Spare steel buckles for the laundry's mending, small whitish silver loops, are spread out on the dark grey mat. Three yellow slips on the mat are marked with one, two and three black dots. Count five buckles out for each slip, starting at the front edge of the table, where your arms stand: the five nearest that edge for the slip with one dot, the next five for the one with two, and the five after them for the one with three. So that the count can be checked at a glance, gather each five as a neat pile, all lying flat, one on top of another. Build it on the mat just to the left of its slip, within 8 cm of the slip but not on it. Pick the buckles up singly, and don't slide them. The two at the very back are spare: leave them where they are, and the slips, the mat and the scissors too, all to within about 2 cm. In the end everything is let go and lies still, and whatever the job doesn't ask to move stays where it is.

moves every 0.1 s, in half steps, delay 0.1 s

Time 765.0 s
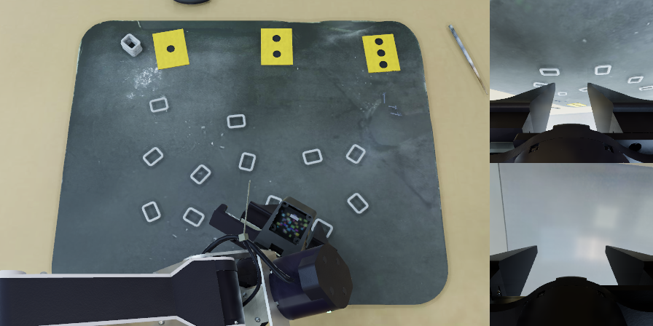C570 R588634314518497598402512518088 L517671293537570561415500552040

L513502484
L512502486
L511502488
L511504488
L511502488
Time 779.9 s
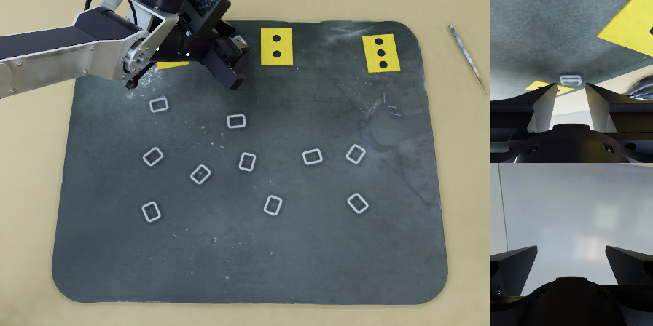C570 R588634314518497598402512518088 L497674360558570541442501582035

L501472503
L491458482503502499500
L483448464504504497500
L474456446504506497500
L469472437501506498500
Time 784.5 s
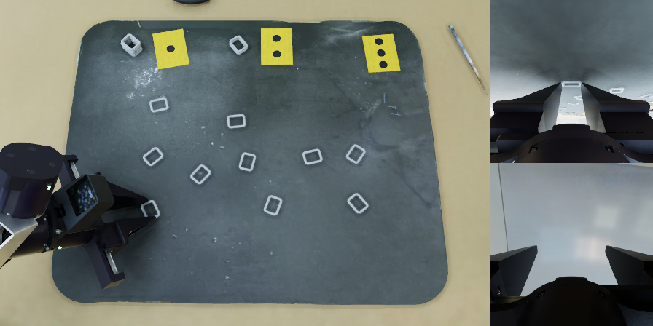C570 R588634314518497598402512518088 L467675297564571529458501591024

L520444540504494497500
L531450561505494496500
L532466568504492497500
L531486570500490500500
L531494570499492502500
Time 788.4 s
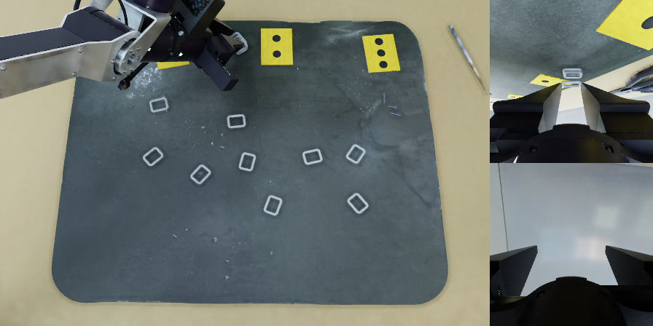C570 R588634314518497598402512518088 L496672359559570541443500582024

L501510503500500500514
L502502501500500500512
L501496503500498500507
L501494503
L500484500
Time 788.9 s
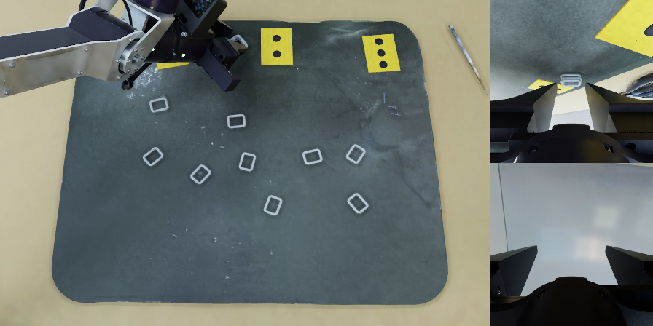C570 R588634314518497598402512518088 L497673359559570541443501582035

L500472500
L504460479503516499500
L509450457504532497500
L508462441501536498500
L506474436501536498500
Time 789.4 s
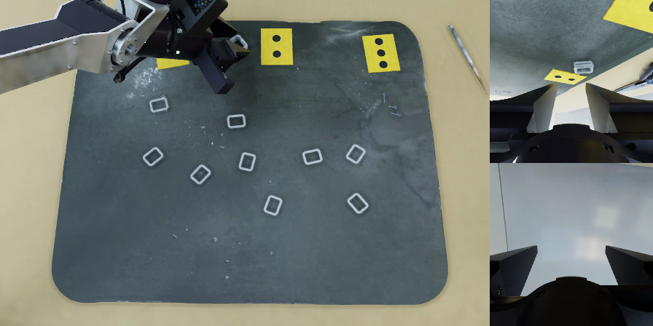C570 R588634314518497598402512518088 L498666353565569530459500591035

L505490429500538500505
L506496427500538500505
L508498428500538500500
L510500424499538502500
L510502424497538501500
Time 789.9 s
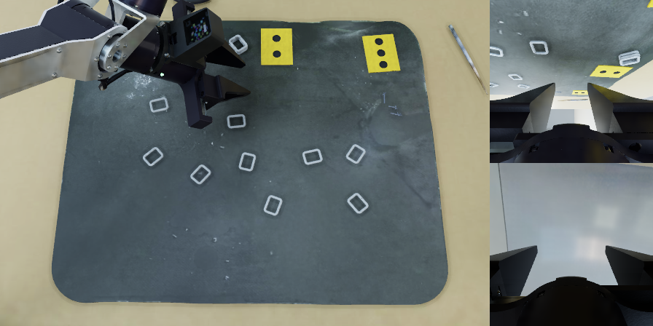C570 R588634314518497598402512518088 L500665336571570506492499600040

L510504424498538499500
L509506426500538500500
L510508424499538502500
L512510425497538501500
L512512429497536501500
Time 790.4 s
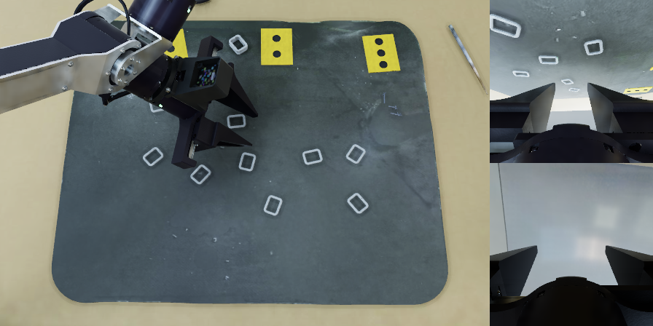C570 R588634314518497598402512518088 L502667318570569481526499596040

L506510454499522502500
L505512460499508502500
L506510462
L505510460
L504506466
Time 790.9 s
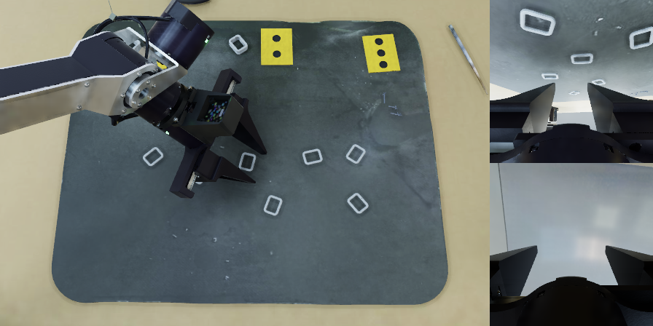C570 R588634314518497598402512518088 L503669308567569474536501593040

L502504474
L502504479
L500504482
L502504483
L502504483
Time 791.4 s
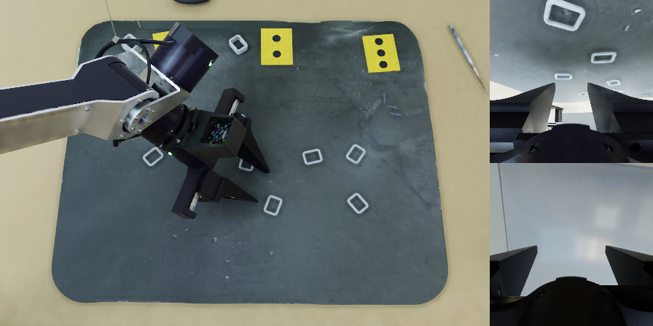C570 R588634314518497598402512518088 L504670304567569473536501593040

L502502483
L501502489
L500500496
hold
hold
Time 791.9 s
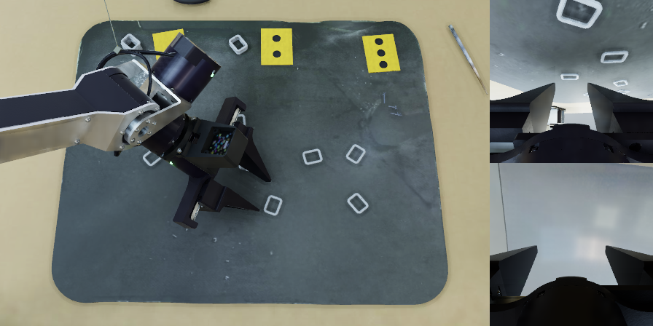C570 R588634314518497598402512518088 L504671301567569473536501593040

hold
L512512490
L524524483
L520528483
L507530490
L500520496498500504478
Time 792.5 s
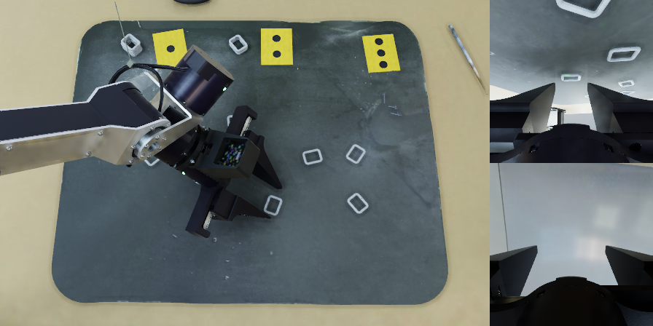C570 R588634314518497598402512518088 L508673299568569474536499593040

L498510499499500502478
L498504499499500502487
L498502499499500502495
L500490500500500500495
L500476500500500500495
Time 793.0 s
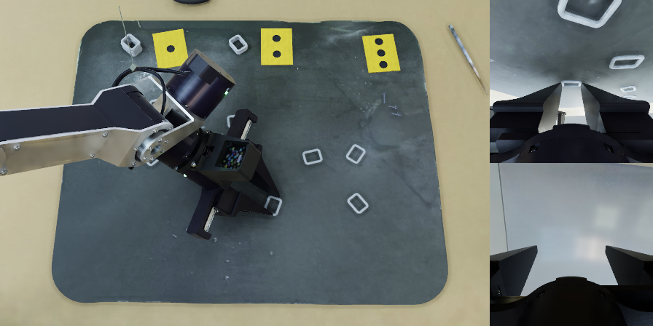C570 R588634314518497598402512518088 L508675299567569474536500593023

L497460514500482500505
L496446529501466498500
L496448547505464496500
L490462554504464497500
L487476565503460499500
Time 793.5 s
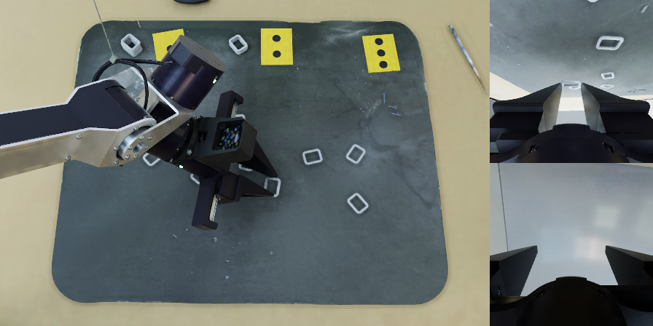C570 R588634314518497598402512518088 L507666306571570490512502599024

L485484564503460499500
L487490565503462499500
L488494563503462499500
L487498565501460498500
L487500565501462498500
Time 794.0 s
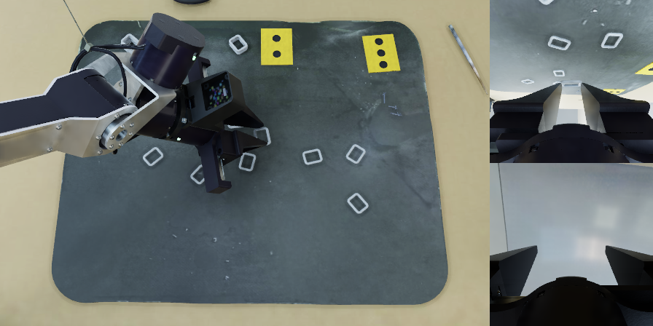C570 R588634314518497598402512518088 L504664321571570514481501598024

L487506565502462501500
L487510565500460500500
L489510564500462500500
L489508564502462501500
L495506540500478500500
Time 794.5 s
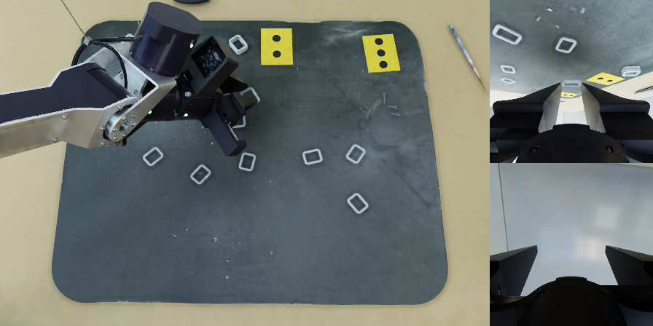C570 R588634314518497598402512518088 L500666337560570539445500584023

L497508532500494500500
L494508538
L492510541
L495510531
L495510522
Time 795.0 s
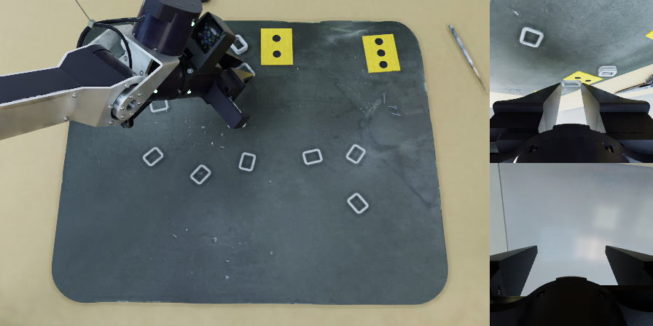C570 R588634314518497598402512518088 L499667345558570542442500581023

L497508519
L498506517
L498504517
L496504516
L496504516
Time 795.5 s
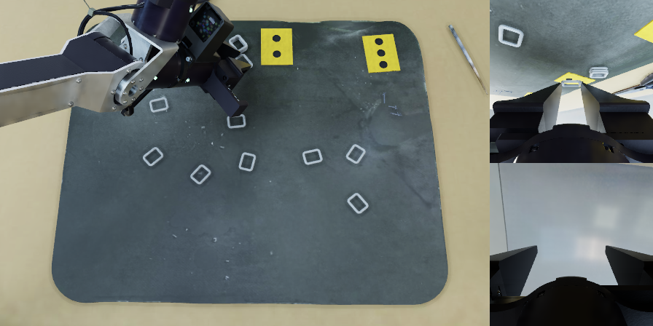C570 R588634314518497598402512518088 L498668349558570542442500581023

L497504510
L500504504
hold
hold
hold
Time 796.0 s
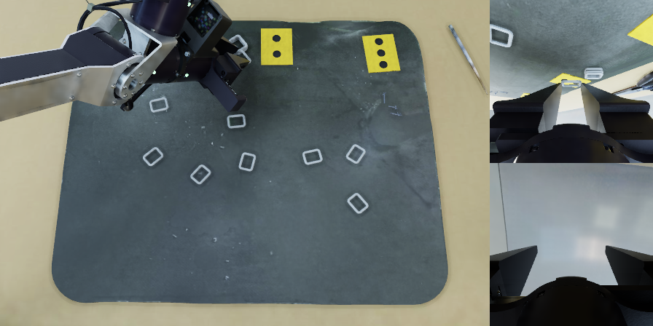C570 R588634314518497598402512518088 L498669350558570542442500581023

hold
hold
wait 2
L497502523
L493506548
L490512554
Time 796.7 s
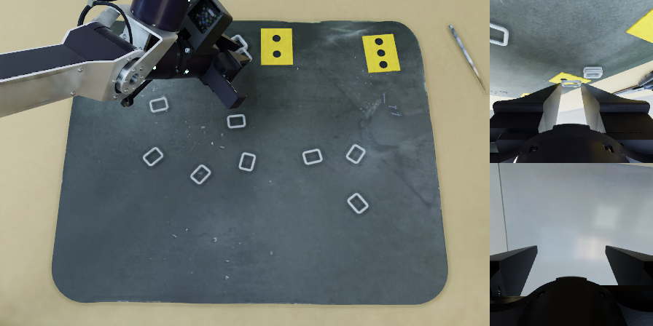C570 R588634314518497598402512518088 L498669354559570541443500582023

L492518541
L497520519498500499507
L500518509
L500510504500500500514
L501502503502500501512
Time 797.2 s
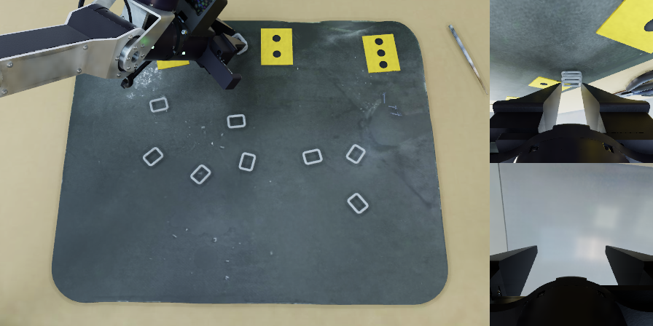C570 R588634314518497598402512518088 L497672359559570540443501582028

L502498501502500501507
L502496501
L502482501
L502470501
L512462481
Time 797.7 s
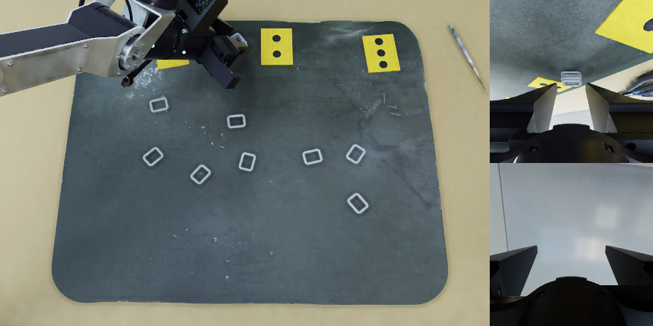C570 R588634314518497598402512518088 L496672359558571539443501582035

L525456464
L536468444503498499500
L537482433
L536492431500500500505
L536492435501500498505
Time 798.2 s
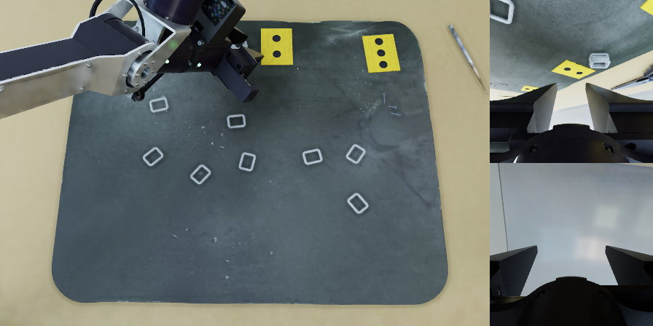C570 R588634314518497598402512518088 L503665348558570541442501581037

L537494436
L537496433
L537498433503498499500
L537498433
L537500433
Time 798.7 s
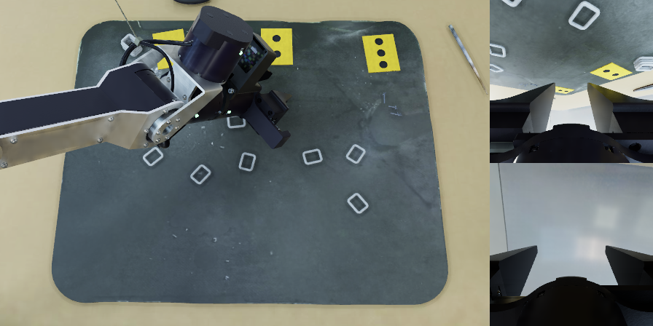C570 R588634314518497598402512518088 L512666334558570542440501580040

L536502435
L536504435
L536504435
L534506434500500500500
L534506434
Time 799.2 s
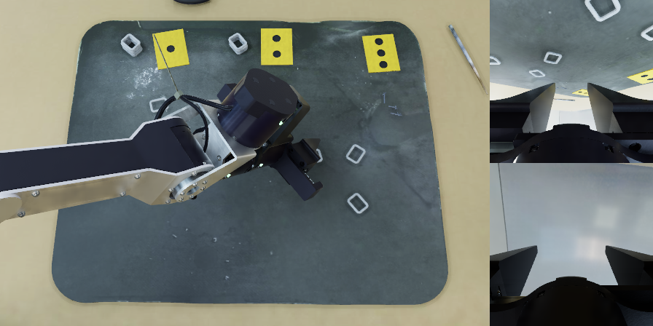C570 R588634314518497598402512518088 L520667319558570543440501580040

L536508435
L535510437502498501500
L522510457
L518512464
L516510470
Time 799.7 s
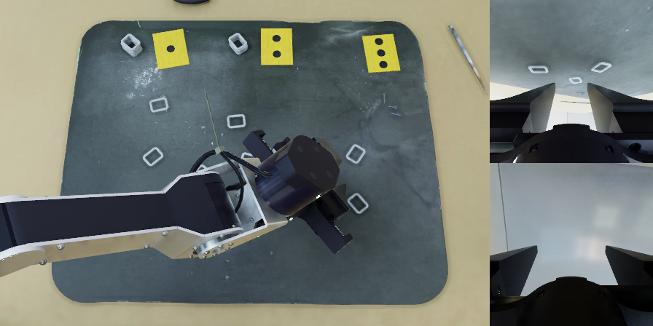C570 R588634314518497598402512518088 L527669307557570543440500580040

L516510470
L517506471
L515504476
L511504483
L510502485
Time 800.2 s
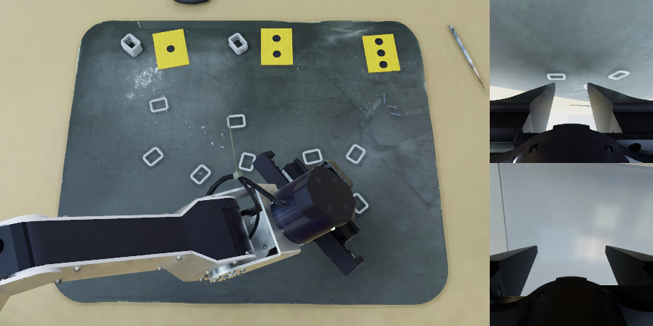C570 R588634314518497598402512518088 L529671301556571543440500580040

L509502487
L510502485
L510502485
L507502490
L502500496
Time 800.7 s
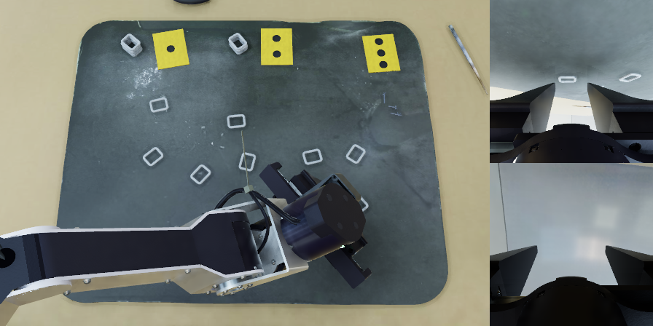C570 R588634314518497598402512518088 L531672298557570543440500580040

hold
hold
hold
L512510511501500498500
L523522521
L520528517
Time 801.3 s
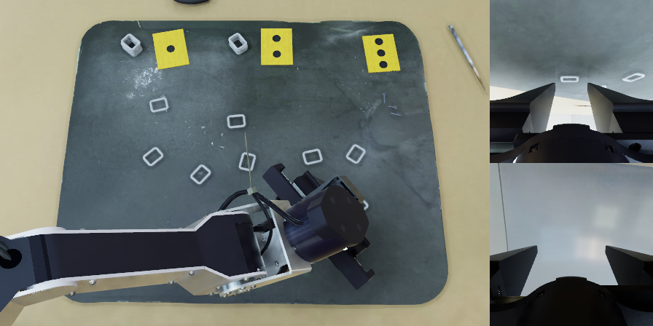C570 R588634314518497598402512518088 L534673299557569544440500580040

L510528512
L505516503499502502478
L502508501499502502478
L497506501499502502488
L496506500499502502494
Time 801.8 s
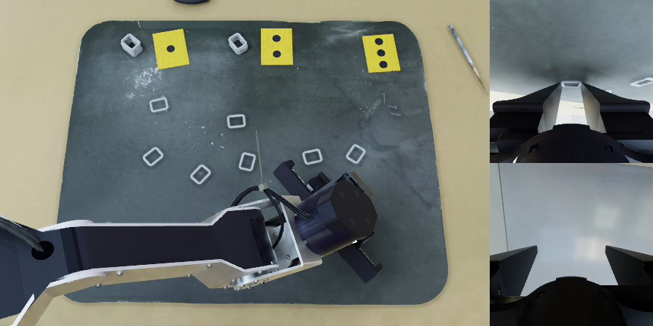C570 R588634314518497598402512518088 L536675300558569543440500580024

L497492501499500502494
L499476502500500500494
L489460512500500500504
L483444525
L475444544
